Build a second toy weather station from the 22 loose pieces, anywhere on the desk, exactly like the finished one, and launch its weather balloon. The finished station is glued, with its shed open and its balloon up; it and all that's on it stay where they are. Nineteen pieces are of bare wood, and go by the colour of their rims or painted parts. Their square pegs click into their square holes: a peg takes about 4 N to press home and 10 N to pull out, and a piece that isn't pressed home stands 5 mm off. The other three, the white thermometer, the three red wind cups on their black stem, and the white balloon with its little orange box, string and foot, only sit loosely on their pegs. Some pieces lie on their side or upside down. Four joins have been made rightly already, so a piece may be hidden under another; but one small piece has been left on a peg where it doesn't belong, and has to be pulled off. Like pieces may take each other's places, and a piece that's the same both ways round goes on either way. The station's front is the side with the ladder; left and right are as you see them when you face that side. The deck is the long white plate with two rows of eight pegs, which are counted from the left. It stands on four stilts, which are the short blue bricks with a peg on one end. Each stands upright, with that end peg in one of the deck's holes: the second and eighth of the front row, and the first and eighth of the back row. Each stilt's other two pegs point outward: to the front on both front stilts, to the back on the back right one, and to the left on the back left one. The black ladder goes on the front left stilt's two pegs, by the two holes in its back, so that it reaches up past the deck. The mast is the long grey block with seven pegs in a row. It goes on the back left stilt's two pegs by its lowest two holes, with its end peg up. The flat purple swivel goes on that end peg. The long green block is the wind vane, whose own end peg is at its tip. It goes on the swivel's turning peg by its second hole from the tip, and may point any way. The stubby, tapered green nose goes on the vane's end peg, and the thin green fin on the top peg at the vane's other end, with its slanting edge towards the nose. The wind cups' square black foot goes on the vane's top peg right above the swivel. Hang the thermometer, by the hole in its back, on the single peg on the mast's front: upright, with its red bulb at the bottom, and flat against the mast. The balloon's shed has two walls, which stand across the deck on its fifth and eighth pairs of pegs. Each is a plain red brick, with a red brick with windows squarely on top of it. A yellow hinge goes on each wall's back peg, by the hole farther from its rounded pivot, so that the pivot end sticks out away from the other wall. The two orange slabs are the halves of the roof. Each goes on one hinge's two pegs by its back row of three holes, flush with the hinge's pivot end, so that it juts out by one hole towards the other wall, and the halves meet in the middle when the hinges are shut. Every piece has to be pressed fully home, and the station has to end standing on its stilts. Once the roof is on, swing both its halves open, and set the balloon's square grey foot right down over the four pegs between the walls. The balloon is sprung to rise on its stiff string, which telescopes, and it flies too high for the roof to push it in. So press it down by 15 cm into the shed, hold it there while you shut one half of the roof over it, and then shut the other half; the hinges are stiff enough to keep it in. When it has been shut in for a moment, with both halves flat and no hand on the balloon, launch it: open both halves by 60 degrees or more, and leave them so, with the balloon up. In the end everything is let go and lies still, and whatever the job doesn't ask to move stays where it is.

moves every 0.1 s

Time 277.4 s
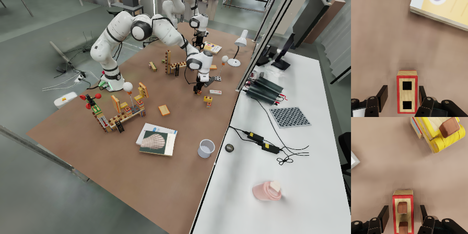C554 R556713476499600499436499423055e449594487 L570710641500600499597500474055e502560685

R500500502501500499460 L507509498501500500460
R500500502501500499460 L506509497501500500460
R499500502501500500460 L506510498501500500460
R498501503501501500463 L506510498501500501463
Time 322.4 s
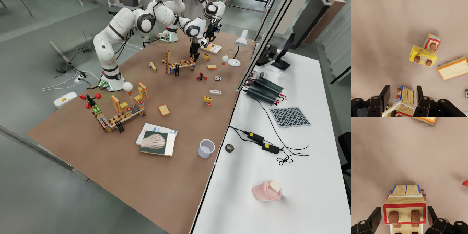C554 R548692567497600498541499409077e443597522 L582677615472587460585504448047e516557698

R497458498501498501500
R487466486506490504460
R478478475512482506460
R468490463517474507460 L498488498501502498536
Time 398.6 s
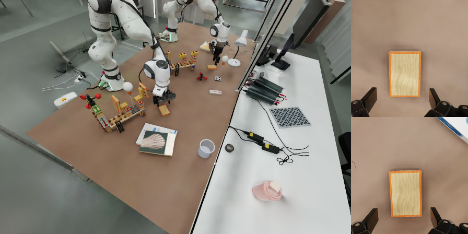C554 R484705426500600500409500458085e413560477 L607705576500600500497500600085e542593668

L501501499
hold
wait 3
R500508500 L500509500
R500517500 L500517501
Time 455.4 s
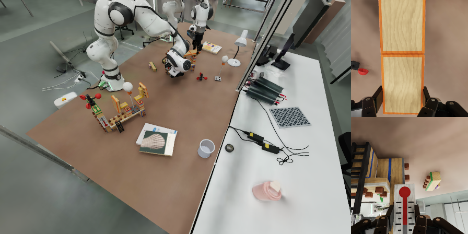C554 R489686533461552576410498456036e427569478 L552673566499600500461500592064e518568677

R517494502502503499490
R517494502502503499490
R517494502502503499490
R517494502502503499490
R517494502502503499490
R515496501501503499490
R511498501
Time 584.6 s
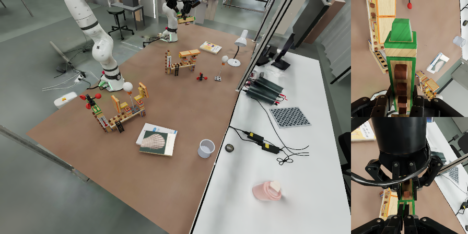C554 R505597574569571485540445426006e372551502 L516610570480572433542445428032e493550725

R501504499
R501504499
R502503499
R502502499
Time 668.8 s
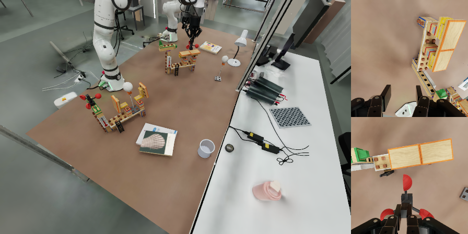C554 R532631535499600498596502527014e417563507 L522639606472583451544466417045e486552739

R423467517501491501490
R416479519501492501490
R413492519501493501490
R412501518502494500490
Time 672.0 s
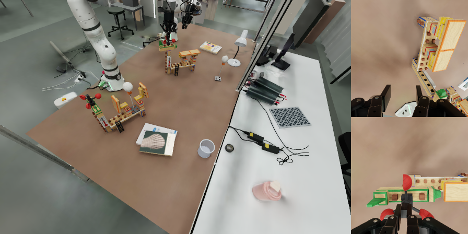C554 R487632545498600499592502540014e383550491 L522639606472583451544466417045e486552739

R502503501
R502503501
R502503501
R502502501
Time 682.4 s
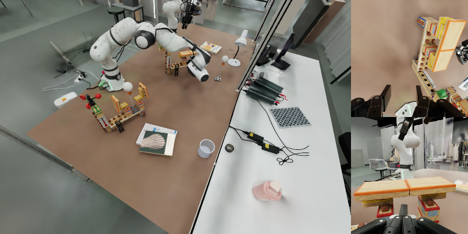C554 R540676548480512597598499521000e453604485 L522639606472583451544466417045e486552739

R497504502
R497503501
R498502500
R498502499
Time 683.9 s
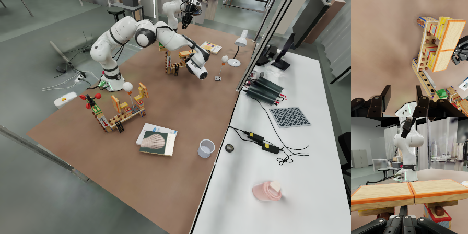C554 R536676556476512596597500524000e453602488 L522639606472583451544466417045e486552739

R497474499499503500500
R493474499499503501500
R491475498499503501500
R489475496499503502500
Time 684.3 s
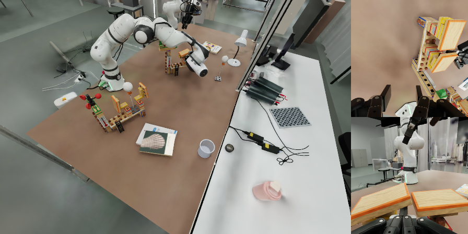C554 R535670556477512596597499524000e451597488 L522639606472583451544466417045e486552739

R487476495499503502500
R485477494499503502500
R483478493499503501500
R481480493
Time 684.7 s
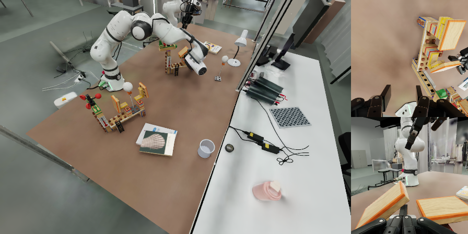C554 R532666555478512597597500523000e448592488 L522639606472583451544466417045e486552739

R480481492
R478484492
R477486491
R475488490
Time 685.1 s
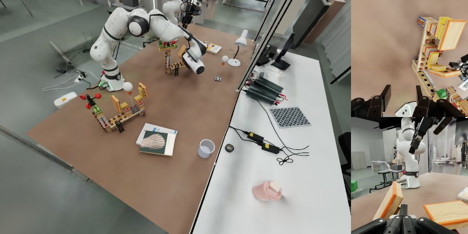C554 R528662553478512597598501522000e445587487 L522639606472583451544466417045e486552739

R474490490
R479492492
R484494493
R499499487
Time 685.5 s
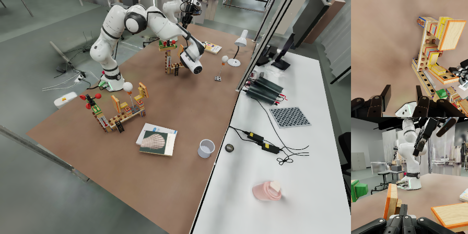C554 R524660552479511597598501521000e442583486 L522639606472583451544466417045e486552739

R512504480
R524514480
R534523484
R533525490
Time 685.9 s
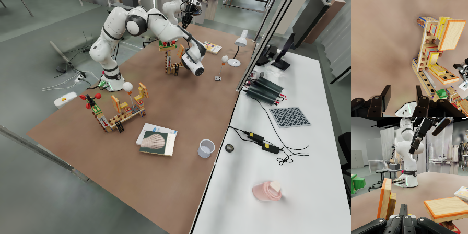C554 R529663548481512597598499519000e444587485 L522639606472583451544466417045e486552739

R531527499
R528526504499497501500
R527522506
R524518506
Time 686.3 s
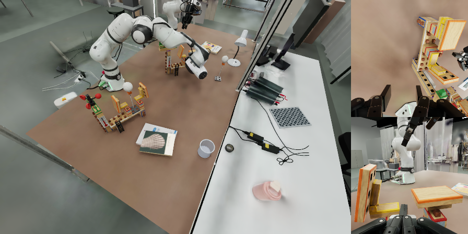C554 R537670549480512597598499520000e450597484 L522639606472583451544466417045e486552739

R521515504
R515510502
R513508501
R511507501
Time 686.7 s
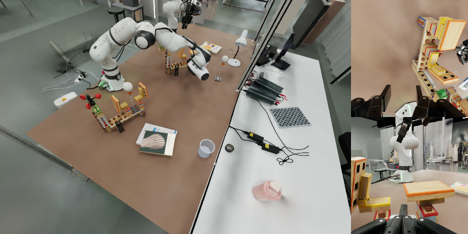C554 R541674550480512597598499520000e453604484 L522639606472583451544466417045e486552739

R510506501
R509507502
R509508502
R509508502
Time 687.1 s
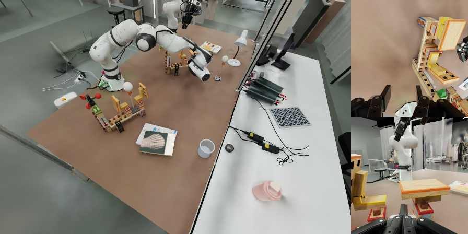C554 R543675551480512597598499520000e454607484 L522639606472583451544466417045e486552739

R508507502
R506505501
R504503500
R503502499
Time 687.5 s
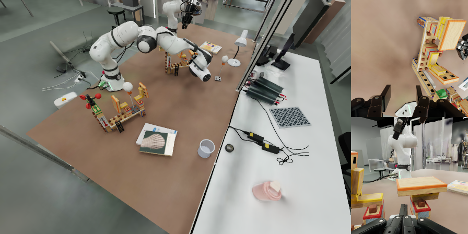C554 R545677552480512597598499521000e455610485 L522639606472583451544466417045e486552739

R502501499
hold
hold
hold
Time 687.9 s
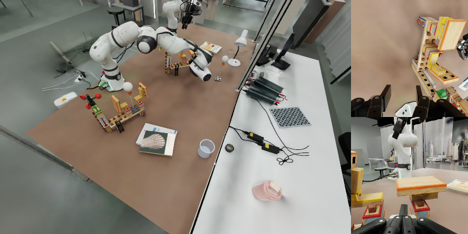C554 R545677551479513597598499521000e455610485 L522639606472583451544466417045e486552739

hold
hold
hold
hold
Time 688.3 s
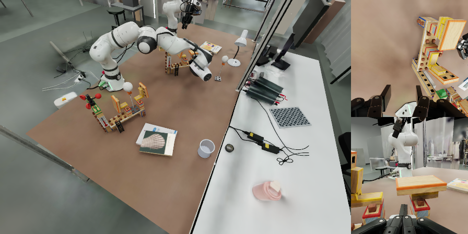C554 R545677552479513597598500522000e455611485 L522639606472583451544466417045e486552739

hold
hold
hold
R497499505
R495499510
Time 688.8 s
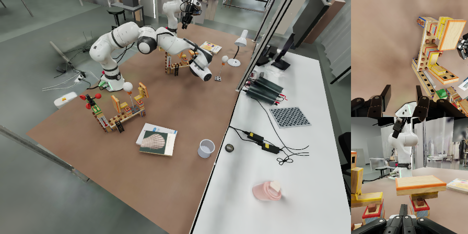C554 R545677552479513597598500522000e455611485 L522639606472583451544466417045e486552739

R492499518
R489501523
R490501520
R492501515
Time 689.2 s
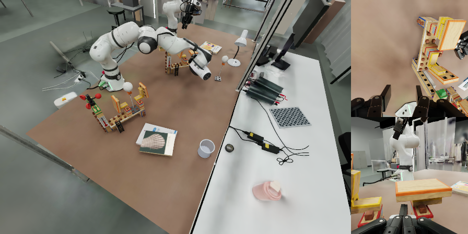C554 R543677557477511597597501523000e455611486 L522639606472583451544466417045e486552739

R494491509498502499500
R495482505498503499500
R497476504498503499500
R499474505498503500500
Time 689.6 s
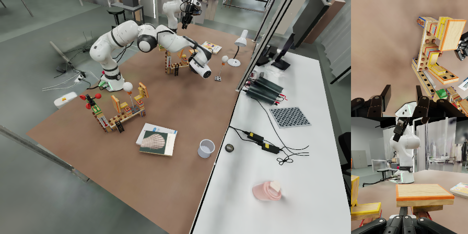C554 R543673558477512597597500523000e455608487 L522639606472583451544466417045e486552739

R502474506498503500500
R505476507
R508478508
R511480509
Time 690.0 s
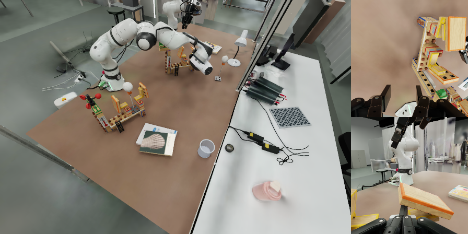C554 R545667559477513597597500523000e454606487 L522639606472583451544466417045e486552739

R514481510
R517482510
R519486511
R520490511
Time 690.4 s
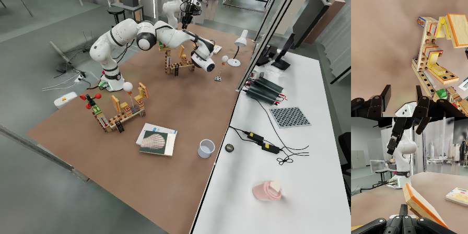C554 R548661561478513597598501522000e454606487 L522639606472583451544466417045e486552739

R519495511
R515499509
R513501508
R512501508
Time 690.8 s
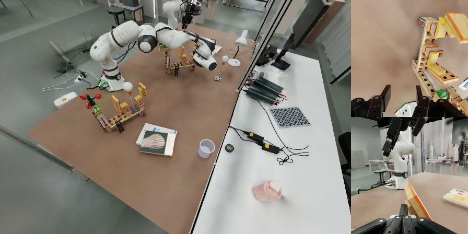C554 R552660562479513597598501522000e455610488 L522639606472583451544466417045e486552739

R512500509
R513499509
R512499510
R509500509
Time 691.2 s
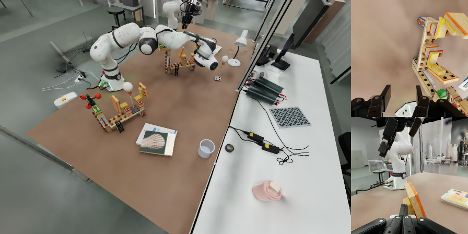C554 R555660563479513597598501521000e456613488 L522639606472583451544466417045e486552739

R506501508
R503501507
R502501506
R501501506
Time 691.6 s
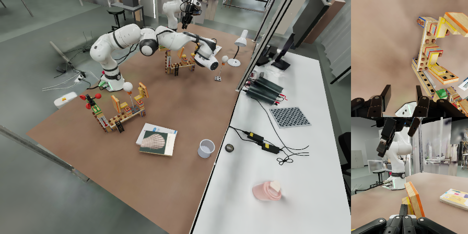C554 R555660563479513597598500521000e457615488 L522639606472583451544466417045e486552739

R501500506
R500500506
R500500506
R500500506
R500500506
R500500506
R500500506
R501501505
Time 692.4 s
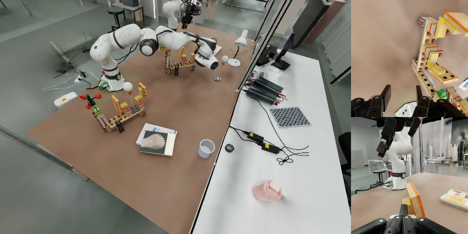C554 R555660564479513597598500521000e457615489 L522639606472583451544466417045e486552739

R502501503
R502501501
R503501500
R503501499
R503501499
R503501499
R503501499
R503501499
R502501499
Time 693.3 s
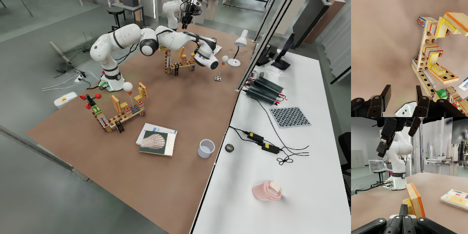C554 R555659565479513597598500521000e457615489 L522639606472583451544466417045e486552739

R502501500
hold
hold
hold
R502501491 L500491500500504496533
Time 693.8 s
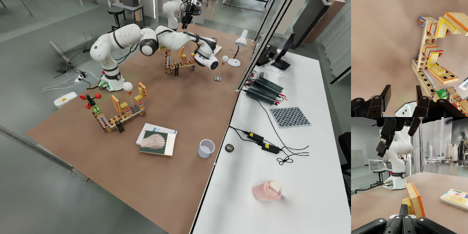C554 R555660564479514597598500521000e457615489 L522639606472583451544465417045e486552739

R503501481 L500483500499509492533
R501502470499500500500 L500470500498515485532
R498501461497500499500 L500461501497520481519
R486506452490500496500 L503458498496524478505
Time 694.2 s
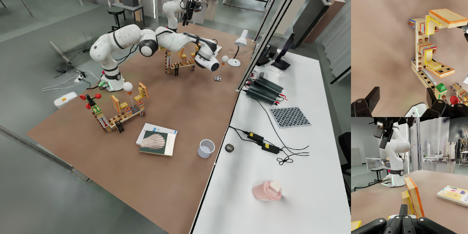C554 R557661557481516597598500519000e456614487 L524632604477585453526459413078e486552739

R475510446483501494500 L506459497496527476500
R462512441476501490500 L513466492497529475500
R452512438471503488500 L517473487498529474500
R443511436468503488500 L523482479499530475500
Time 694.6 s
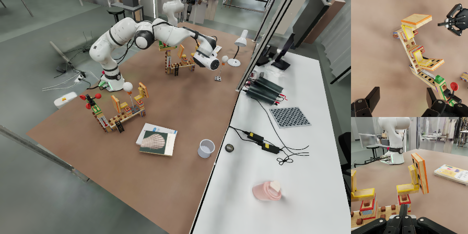C554 R555667539487540591599495516000e451600484 L528621601487588455489453412078e486552738

R436512436467504488500 L527490472501530475500
R432515439468503488500 L532497465502531476500
R431517441469503488500 L535500460503531476500
R434518448472502489500 L538501457503531476500
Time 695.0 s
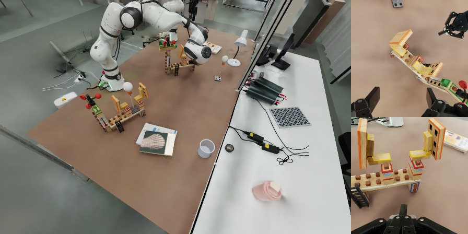C554 R545672519499569573598487513000e437577487 L538619593497591459452463421078e491550730

R439517454475501490500 L539501456503531476500
R446514463480500492500 L539500456504531477500
R452511469483499493500 L538498456505531477500
R462507480489498496500 L539497456505531477500
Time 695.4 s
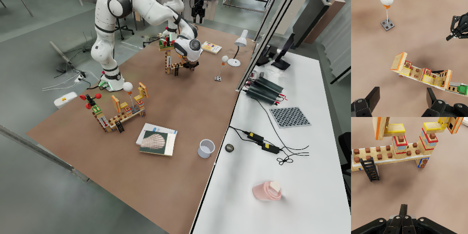C554 R535676507508582557598482512000e425566489 L550620582507593463423482439078e499550717

R470504490494497498500 L539496456506531478500
R476501496497497499500 L538496456507531478500
R480501497497497499500 L539497456508531478500
R482501498498496500500 L538497457509531478500
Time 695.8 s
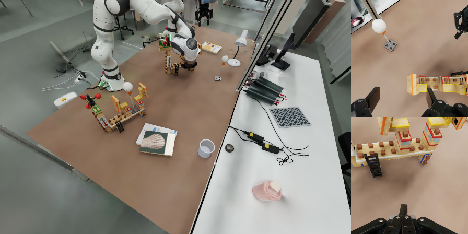C554 R533676506510583554597481512000e422564489 L563620571518592466406506466078e506553705

R482501498498496500500 L537497457510531479500
R482500499498496500500 L536496457512531480500
R482500499498496500500 L536495457513531480500
R482500499498496500500 L537495456514531480500
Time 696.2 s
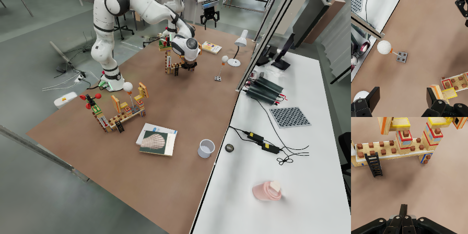C554 R533676506510584554597481512000e422564489 L575621560527591470404529499078e513558693

R482500499498496500500 L536495456514530480500
R482500498499497500500 L536496455515530481500
R484499499 L535495455515530481500
R488498499 L536495454516530481500
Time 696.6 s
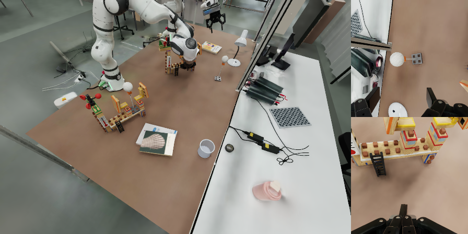C554 R530677505508584554597481514000e421563489 L587621549537589474417544533078e520567680

R492499499 L537494454517529481500
R494500499 L534498456518529481500
R495500500 L532501458518529482500
R496500500 L527510463519528482500
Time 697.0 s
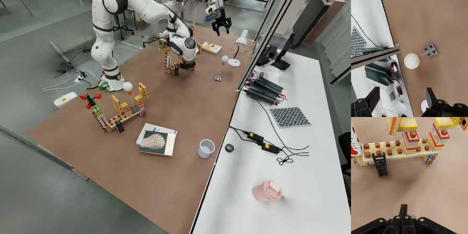C554 R529676505508584554597481514000e420563489 L598623539546586478440548565078e525581667

R497500500 L523516469519528482500
R497500500 L516524475520527482500
R497500500 L511529481521527482500
R497500500 L506533487522527482500
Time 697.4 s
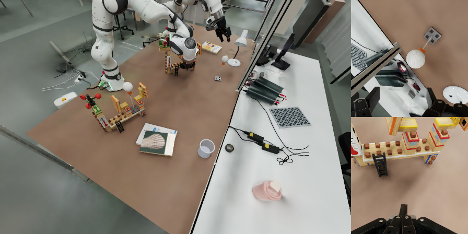C554 R529676505508584554597481515000e420563489 L604633533555582483469538587078e526593658

R497500500 L502535490522527482500
R498500499 L500538493522527483500
L498542497523527484500
L497540500522524485500
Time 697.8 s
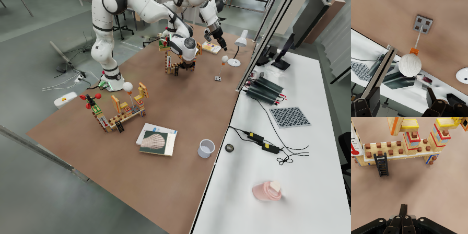C554 R529676505508584554597481515000e420562489 L605647531564576486498519598078e526597656

L497536502521522487500
L500529501517517490500
L504525499513513492500
L504513498508509495500
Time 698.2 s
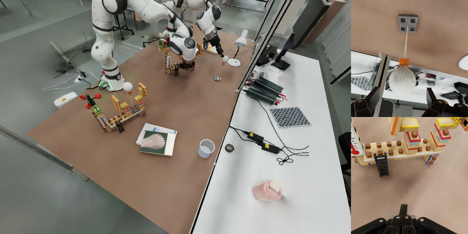C554 R529676505508584554597481515000e420562489 L606658531568572489514502599078e525599655

L502505497504506496500
L499497497502504498500
L498493496501504498500
L497492496500503498500
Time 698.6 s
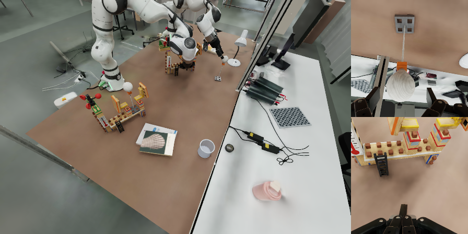C554 R529676505508584554597481515000e420562489 L607660532569572489516499599078e526600654

L497492496500503498500
L497492497500503498500
L497492497500503498500
L497492497500503498500
L497493497
L497493498
L497494499
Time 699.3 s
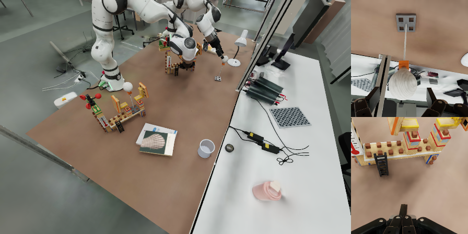C554 R529676505508584554597481515000e420562489 L607659531569571488518500598078e525600654

L497494500
L497495500
L497495500
L497495500
L497495500
L497495500
L497495501
L498496502
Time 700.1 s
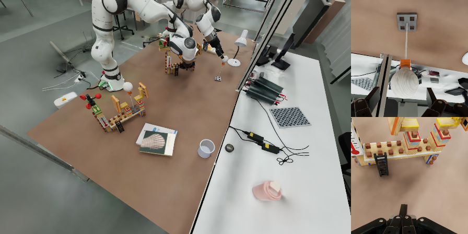C554 R529676505508584554597481515000e420562489 L607659530570570487519499598078e525600654

L499497503
L499499503
L499500503
L499501503
L499501503
L499500503
L499500503
L499500503
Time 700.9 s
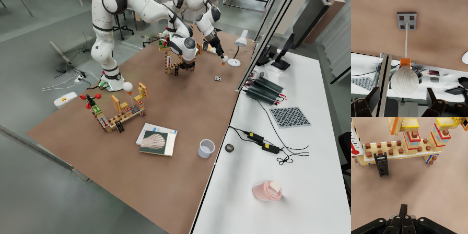C554 R529676505508584554597481515000e420562489 L607658530570570487519499598078e525600654

L499500503
L499500503
L499500502
L499500502
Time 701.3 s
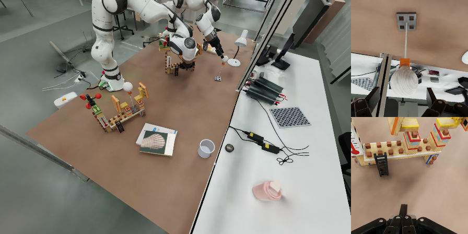C554 R529676505508584554597481515000e420562489 L607658530570570487519499598078e525600655

L499500502
L499500502
L499500502
L499500502
L499500502
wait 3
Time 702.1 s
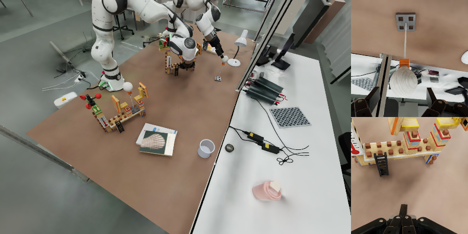C554 R529676505508584554597481515000e420562489 L606658531570570487519499598078e525599655

hold
hold
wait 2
L506507498
L511513496
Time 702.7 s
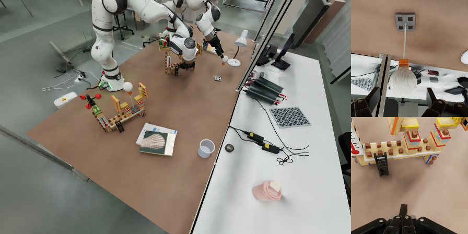C554 R529676505508584554597481515000e420562489 L607658531570570487519498598078e525599655

L516519495
L519523492
L520523490
L520520488
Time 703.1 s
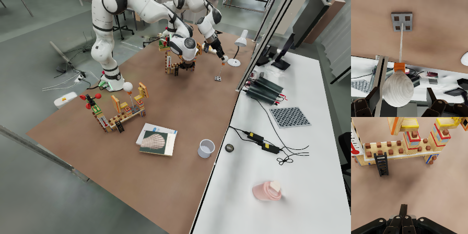C554 R529676505508584554597481515000e420562489 L610663532570571488519498598078e527602654

L516515488
L513511488
L510507489
L508505490
